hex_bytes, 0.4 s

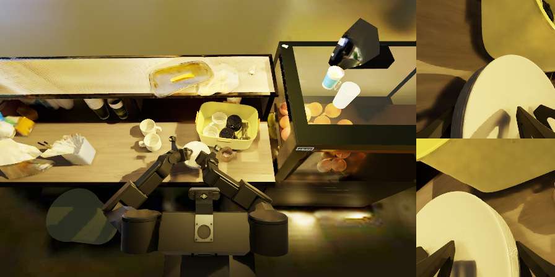R -36 1187 572, -16 66 74, 82 50 -27, 61. L -136 1183 593, 51 65 57, 84 -53 -14, 61. Camera 1280, -2 87 50, 100 2 0

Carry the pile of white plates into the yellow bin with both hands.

A6873160682E7F37E666897BA6A6B98318097DA652
